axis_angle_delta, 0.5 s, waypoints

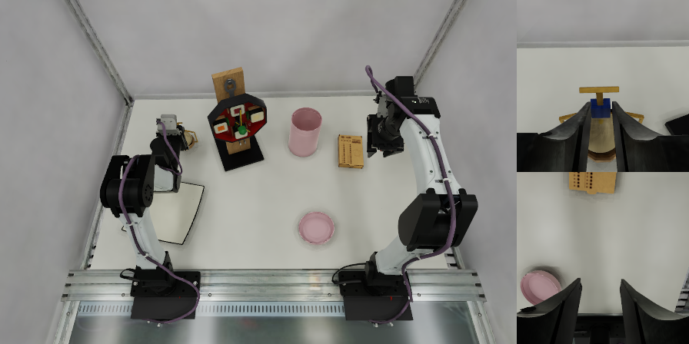R 330 -316 215, 35 -2 -94, -3 -100 1, 37. L 499 307 115, 100 0 -6, 0 -100 0, 20. Camera -160 2 970, 49 3 -87, 0 -100 -3

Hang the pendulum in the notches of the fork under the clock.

right position: 0.0 0.0 0.0; gripper: 3.8
left position: -9.8 -7.3 4.8; rotation: 0.02 -0.34 0.94 7.4; gripper: 0.8
